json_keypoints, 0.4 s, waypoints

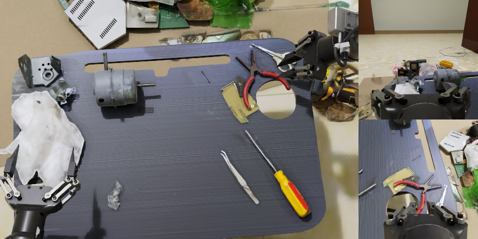R 548 -236 47, 8 49 -87, 99 -16 0, 22. L 412 213 114, 94 -14 -30, -14 -99 3, 97. Camera 161 -4 1137, 27 -2 -96, -8 -100 0
{"right": {"points": [538.6, -294.6, 151.2, 527.7, -232.5, 46.9, 568.9, -239.4, 46.9]}, "left": {"points": [298.9, 230.0, 149.6, 404.0, 155.2, 115.6, 420.4, 270.6, 112.3]}}

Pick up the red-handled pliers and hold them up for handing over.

{"right": {"points": [547.8, -299.0, 149.6, 535.9, -236.3, 45.9, 577.7, -242.1, 46.1]}}
